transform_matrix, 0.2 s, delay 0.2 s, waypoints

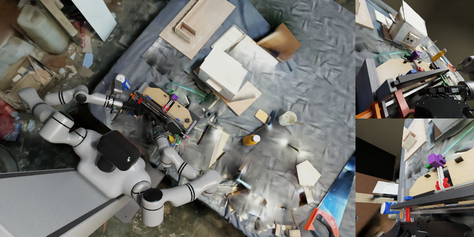R 287 60 80, 41 69 -60, -1 -65 -76, 0. L 271 79 123, 43 -77 -48, -45 -64 62, 0. Camera 179 -200 1321, 14 11 -98, 63 -78 0
right matrix: 0.914 -0.007 0.406 0.287 -0.313 -0.651 0.692 0.060 0.259 -0.759 -0.597 0.080; gripper: 0.000
left matrix: 0.785 -0.448 0.428 0.271 0.050 -0.642 -0.765 0.079 0.617 0.622 -0.481 0.123; gripper: 0.000

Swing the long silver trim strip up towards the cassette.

right matrix: 0.913 -0.007 0.407 0.284 -0.316 -0.645 0.696 0.059 0.257 -0.764 -0.591 0.082
left matrix: 0.790 -0.440 0.427 0.271 0.059 -0.638 -0.768 0.079 0.610 0.632 -0.478 0.123
